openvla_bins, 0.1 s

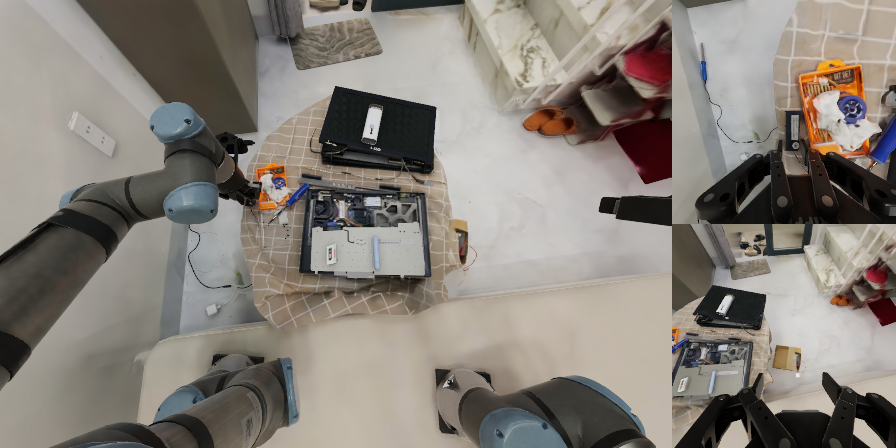R 408 -25 316, 6 -18 98, 100 4 -5, 88. L -257 -69 676, 2 32 95, 100 0 -3, 32. Camera 628, -3 -32 -95

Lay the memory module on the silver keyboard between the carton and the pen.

128 128 128 128 128 128 255 128 128 128 128 128 128 93
